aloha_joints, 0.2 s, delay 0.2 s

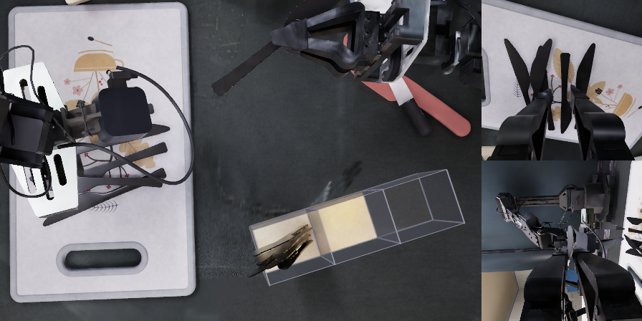R joints -1 -8 61 7 -52 87, 30 -50 221, 13 99 0, -1 0 -100, 3. L joints -11 -3 40 2 51 -26, -59 192 58, 0 -3 -100, 96 27 -1, 20. Camera -116 -2 709, 7 -2 -100, 0 -100 2
[-0.198, -0.047, 0.704, 0.029, 0.887, -0.452, 0.31, -0.026, -0.147, 1.061, 0.121, -0.907, 1.523, 0.04]

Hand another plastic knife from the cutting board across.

[-0.199, -0.012, 0.747, 0.023, 0.833, -0.460, 0.32, -0.026, -0.147, 1.061, 0.121, -0.907, 1.523, 0.00]
